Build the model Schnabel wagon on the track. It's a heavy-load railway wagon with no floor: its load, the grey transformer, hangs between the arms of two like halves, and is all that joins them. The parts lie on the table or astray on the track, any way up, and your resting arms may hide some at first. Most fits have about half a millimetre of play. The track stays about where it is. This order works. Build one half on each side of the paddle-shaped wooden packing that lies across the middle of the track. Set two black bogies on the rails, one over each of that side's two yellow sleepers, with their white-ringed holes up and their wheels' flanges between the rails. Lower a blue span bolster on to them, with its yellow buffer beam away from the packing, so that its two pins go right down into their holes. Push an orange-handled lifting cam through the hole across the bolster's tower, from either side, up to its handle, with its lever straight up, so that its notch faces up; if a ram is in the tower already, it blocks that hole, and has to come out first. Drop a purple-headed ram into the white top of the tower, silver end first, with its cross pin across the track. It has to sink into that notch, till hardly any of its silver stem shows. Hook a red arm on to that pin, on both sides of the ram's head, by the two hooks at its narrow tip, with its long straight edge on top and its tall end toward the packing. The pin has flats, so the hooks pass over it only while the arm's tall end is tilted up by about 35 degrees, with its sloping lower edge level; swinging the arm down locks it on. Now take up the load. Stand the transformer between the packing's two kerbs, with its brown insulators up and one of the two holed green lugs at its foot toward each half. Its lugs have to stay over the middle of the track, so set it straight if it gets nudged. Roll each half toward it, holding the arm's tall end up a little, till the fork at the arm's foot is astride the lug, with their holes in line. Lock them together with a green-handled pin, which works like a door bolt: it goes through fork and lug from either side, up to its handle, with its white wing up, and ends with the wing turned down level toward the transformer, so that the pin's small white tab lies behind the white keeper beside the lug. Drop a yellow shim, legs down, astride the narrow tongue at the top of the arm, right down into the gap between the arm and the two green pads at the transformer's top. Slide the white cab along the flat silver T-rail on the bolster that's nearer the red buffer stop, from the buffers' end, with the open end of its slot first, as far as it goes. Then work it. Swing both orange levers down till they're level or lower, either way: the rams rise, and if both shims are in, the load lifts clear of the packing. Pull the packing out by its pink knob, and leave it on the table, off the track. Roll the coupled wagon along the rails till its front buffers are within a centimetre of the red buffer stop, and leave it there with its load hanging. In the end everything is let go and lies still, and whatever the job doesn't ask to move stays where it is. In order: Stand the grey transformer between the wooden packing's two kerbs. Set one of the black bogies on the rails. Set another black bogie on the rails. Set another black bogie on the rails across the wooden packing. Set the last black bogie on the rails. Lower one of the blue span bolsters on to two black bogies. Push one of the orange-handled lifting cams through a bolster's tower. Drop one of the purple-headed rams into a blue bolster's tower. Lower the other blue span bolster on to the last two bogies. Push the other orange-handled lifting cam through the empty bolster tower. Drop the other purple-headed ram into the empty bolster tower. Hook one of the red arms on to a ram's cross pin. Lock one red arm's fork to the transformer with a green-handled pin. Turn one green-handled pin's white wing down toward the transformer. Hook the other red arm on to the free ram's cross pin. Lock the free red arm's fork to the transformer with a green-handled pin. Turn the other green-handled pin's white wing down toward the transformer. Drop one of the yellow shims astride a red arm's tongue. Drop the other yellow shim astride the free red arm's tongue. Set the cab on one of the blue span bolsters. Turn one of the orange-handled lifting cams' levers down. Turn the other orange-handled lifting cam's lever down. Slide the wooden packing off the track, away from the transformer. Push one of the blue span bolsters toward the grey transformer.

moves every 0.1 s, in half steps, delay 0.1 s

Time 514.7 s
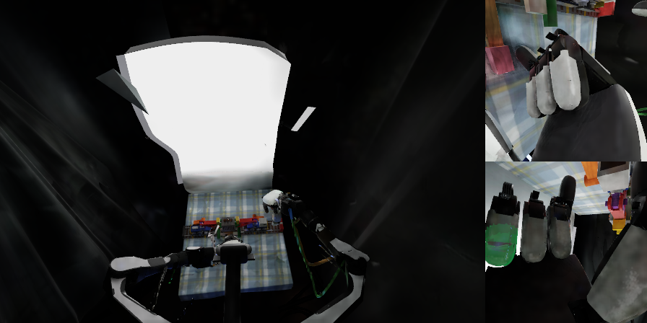C550 R525771392445574462539482410063 L474792365499598518600500505036

hold
hold
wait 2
L499502498500500500472
L499502498500500500472
L500502500500500500482
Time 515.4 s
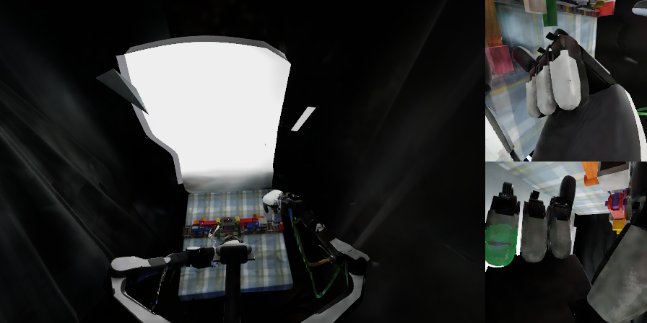C550 R525771392445574462539482410063 L474792365499598518600500505017

L501500502500500500493
L500500500500500500493
L498498501500500500493
hold
hold
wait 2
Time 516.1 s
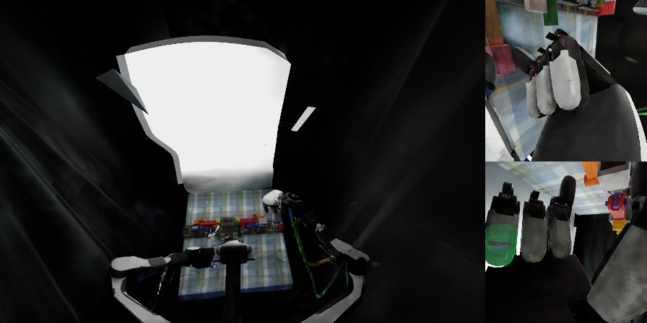C550 R525771392445574462539482410063 L474792365499598518600500505017

L501500484
L502500468
L501500457
L504500453
L503500452
L503500447
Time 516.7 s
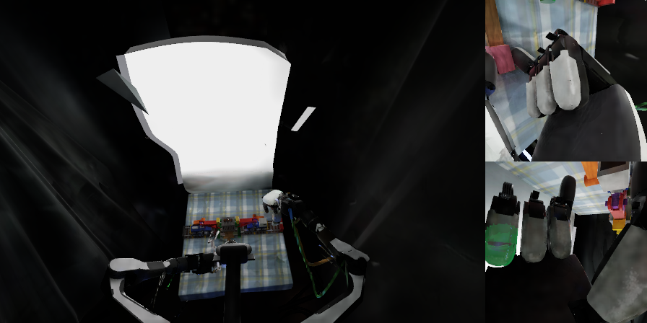C550 R525771392445574462539482410063 L474792357499598518600500506017

L502502463
L504500467
L503498470
L501500466
L502500477
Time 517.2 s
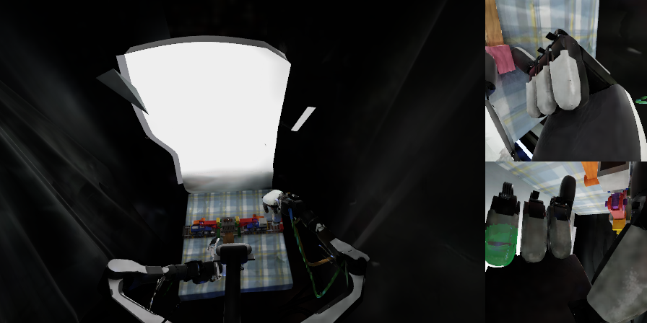C550 R525771392445574462539482410063 L475792349498598518600501506017

L502498481
L501498484
L502500481
L502500481
L500500482
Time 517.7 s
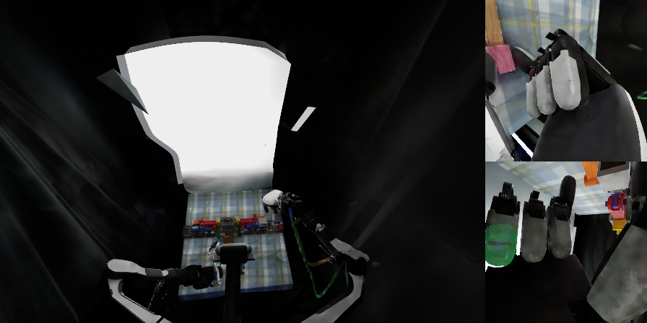C550 R525771392445574462539482410063 L475792345499598517600500506017

L500498482
L501498488
L502498495
hold
hold
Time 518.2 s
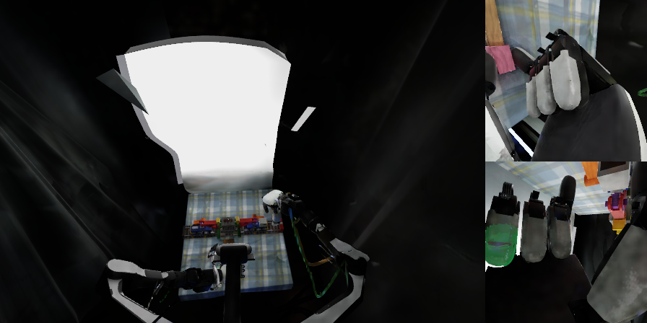C550 R525771392445574462539482410063 L475792343499599517600500506017

hold
L502500495
L501500488
L502502481
L502500481
L501500488499500498521
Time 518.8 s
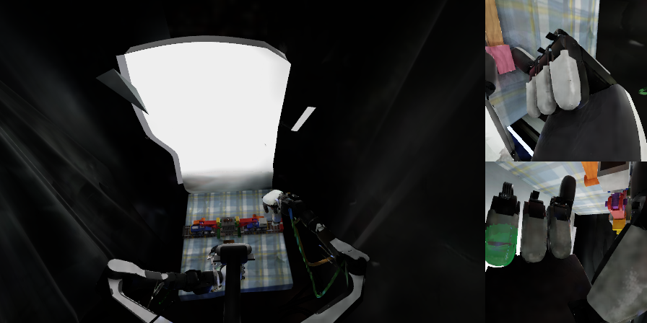C550 R525771392445574462539482410063 L476792341499598518600500506017

L500500496500500500521
L497500499500500500515
L499500498500500500510
L500500500500500500507
L499502498500500500506
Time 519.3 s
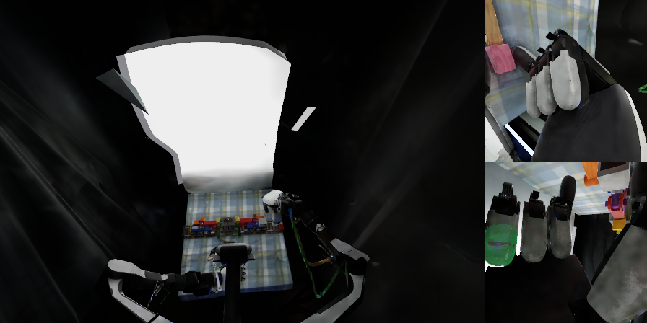C550 R525771392445574462539482410063 L476792340499598518600500506027

L500502500500500500505
L500502500500500500505
L500500500500500500505
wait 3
R526492485498508496511 L500474500
R551484472496514491511 L500446500
R560484472498512487507 L500440504
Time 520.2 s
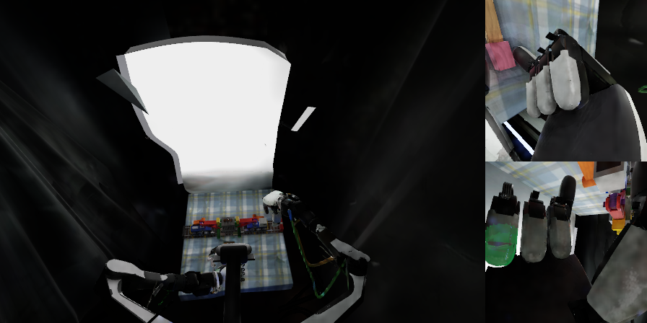C550 R527770388445574461535479409064 L476789339499599516600500506028

R569486477500516487518 L491454513505502502505
R572492471497520486517 L478472518504504503505
R569496468497518486513 L475480521504504503500
R572500469499518485520 L473482527506504504507
R572506466496520484518 L473486527506506504507
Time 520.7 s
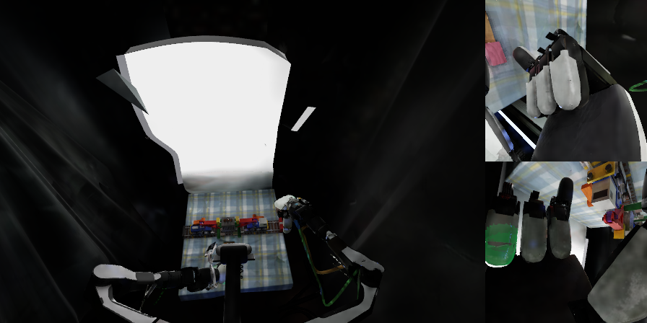C550 R541769382447579468519474405080 L473782341499599517600501502029

R572508464496518484514 L474488524506506504507
R572520464496516484509 L468486529508510503509
R571528467496516487507 L462486532506514504509
R562530471496514488505 L460488536507512505508
R537516484499508494505 L448488544510516506512
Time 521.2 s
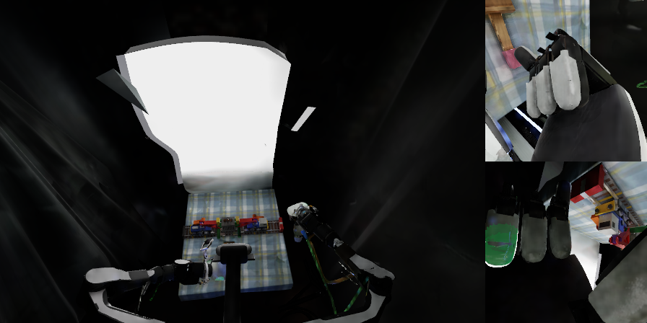C550 R556774375452583472502469405089 L466780346498598519600504491035

R517504494 L439488548510522506511
L437488549508520507509
L433492554508522507512
L435492553510526506510
L441496547507522505509
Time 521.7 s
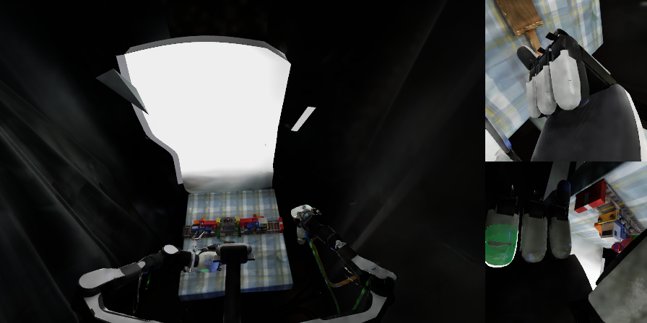C550 R558775374452584473501470405090 L453779355497597526595511470044

L441498547506522508512
L441500547506526508511
L446498545507524505509
L441502547507522505509
L439506548505524506508
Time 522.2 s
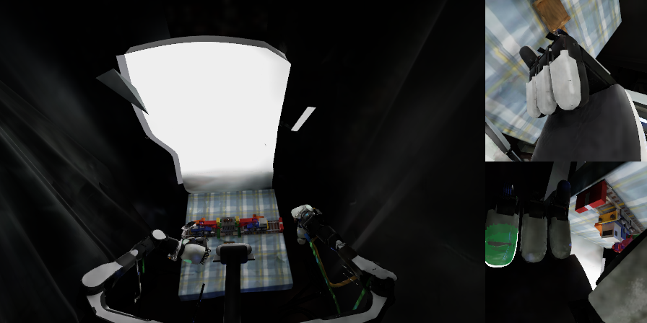C550 R558775374452584473501470405090 L439779364497595532586518452052

L441508547505524506506
L451514545504520504505
L461520539502514504505
L470524533502510504505
L478522527502510504500
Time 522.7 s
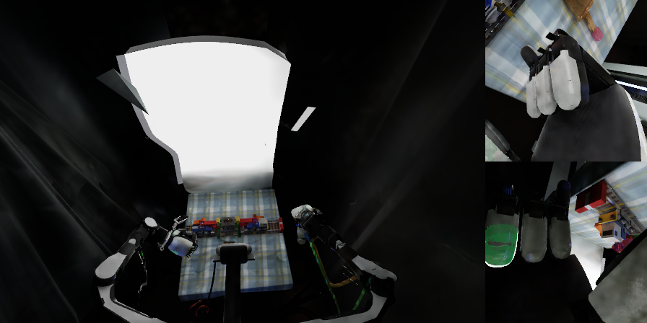C550 R558775374452584473501470405090 L427782374499593536577524440054

L487514513499506503500
L502512513
L511512513
L517514512
L514510511
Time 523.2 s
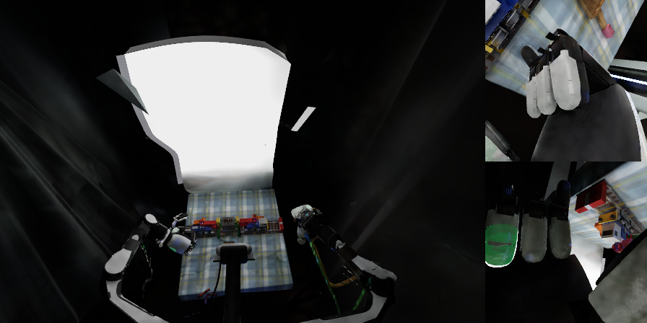C550 R558775374452584473501470405090 L427785376498593536575525438054

L513510512
L511508513
L511508513
L509506509
L507502505
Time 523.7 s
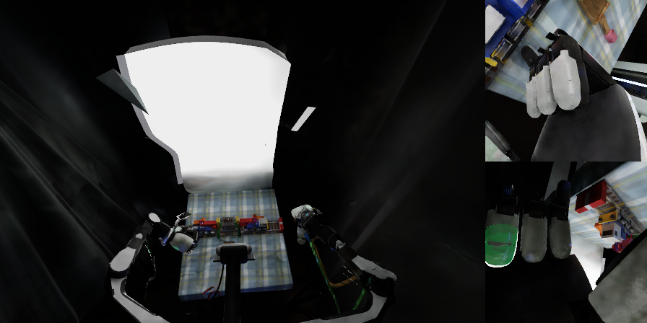C550 R558775374452584473501470405090 L428787379498593536575525438054

L505500502
hold
hold
L509496500
L517496498
L523496497
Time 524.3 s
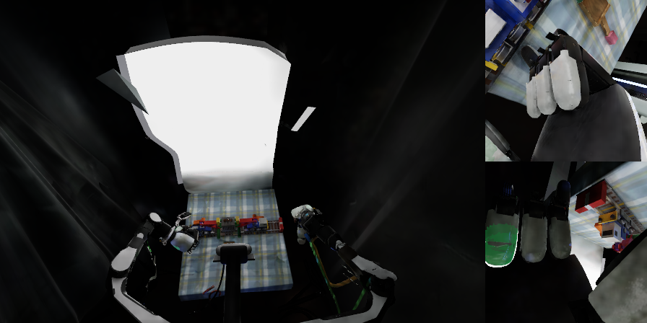C550 R558775374452584473501470405090 L430787379498593536575525438054

L526498498
L526498498
L525498501
L523498502
L521498503
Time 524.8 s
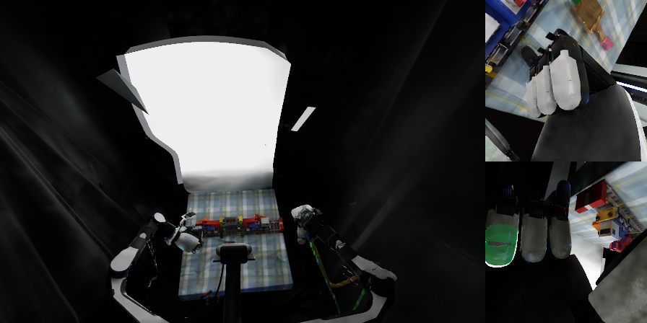C550 R558775374452584473501470405090 L434787379498594535575525438054

L525500501
L527500500
L527500500
L525498501
L518498500
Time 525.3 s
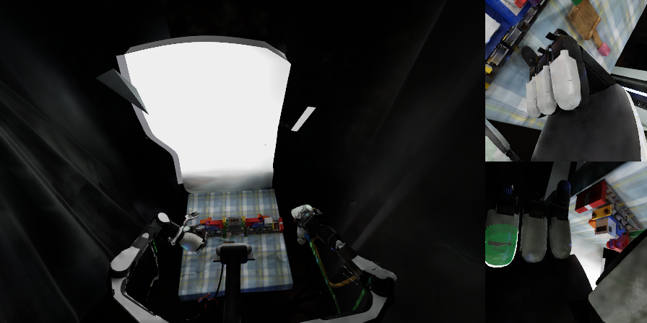C550 R558775374452584473501470405090 L439787379498593536575525438055

L518498500
L518500500
L518500500
L521500501
L521498501
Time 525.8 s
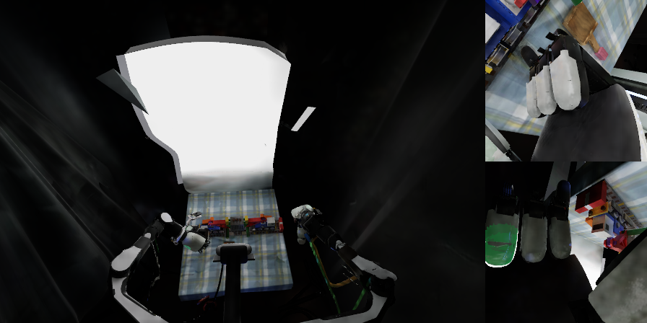C550 R558775374452584473501470405090 L442787379498593536575525438055

L518498500
L513498500
L507500501
hold
hold
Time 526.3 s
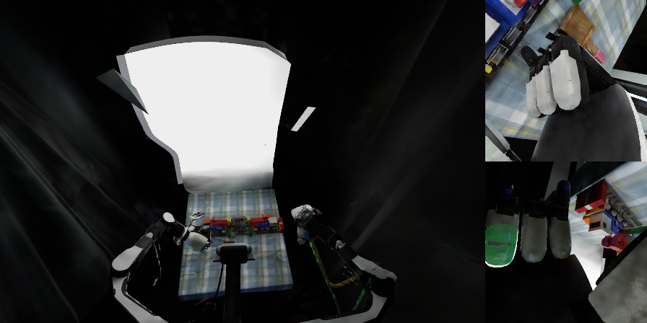C550 R558775374452584473501470405090 L444787379498593536575525438055

hold
hold
hold
L488500499
L479498499
L466480481
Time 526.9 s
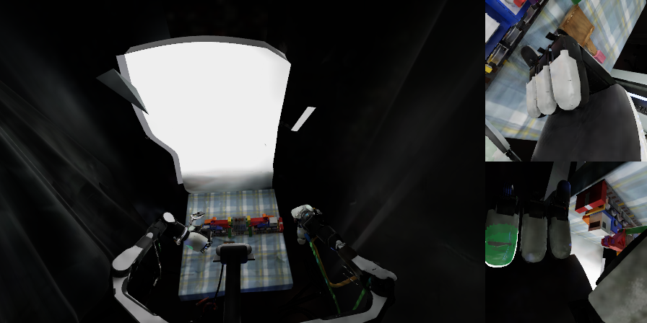C550 R558775374452584473501470405090 L444787379499593536574525438055

L455464464
L462446470500498500521
L478434487501498502521
L491428500502498499534
L498426501504500498528
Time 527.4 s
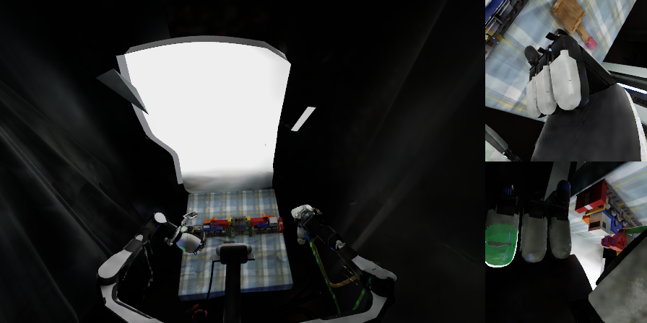C550 R558775374452584473501470405090 L438775375498594535575525438073

L497454499502500499521
L496480500502500499513
L494498501500500500508
L496502500500500500506
L496502497500500500505
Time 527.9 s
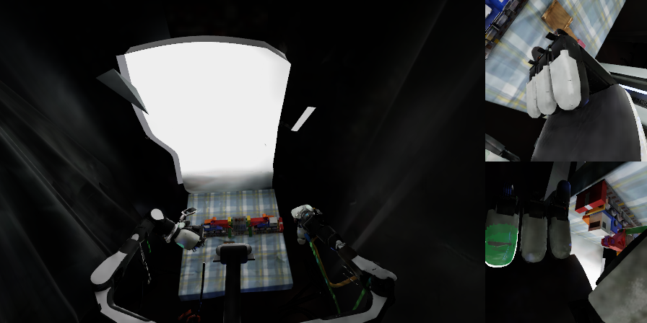C550 R558775374452584473501470405090 L438770375499593536574525438089

L495502498500500500505
hold
hold
hold
hold
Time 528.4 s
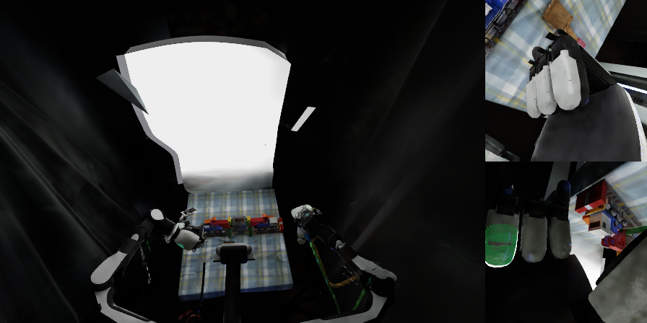C550 R558775374452584473501470405090 L438770374499593536574525438089

hold
hold
hold
hold
hold
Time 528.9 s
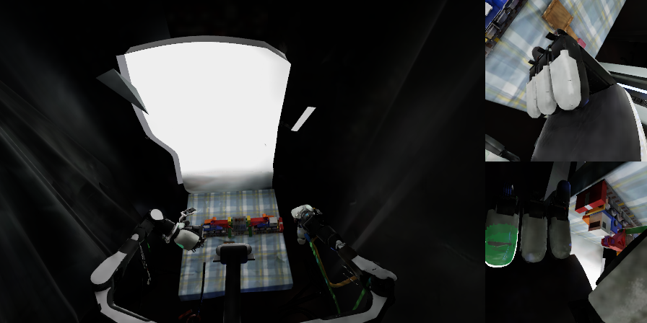C550 R558775374452584473501470405090 L438770374499593536574525438089

hold
hold
hold
hold
hold
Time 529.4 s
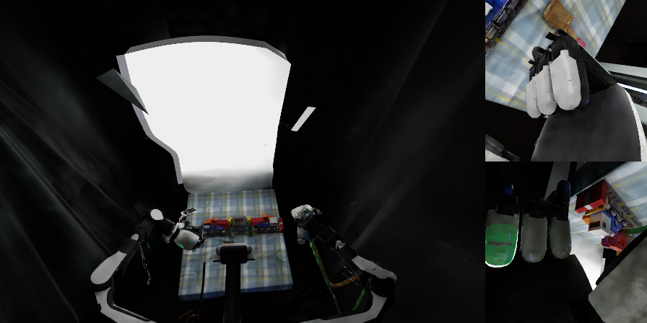C550 R558775374452584473501470405090 L438770374499593536574525438089

done
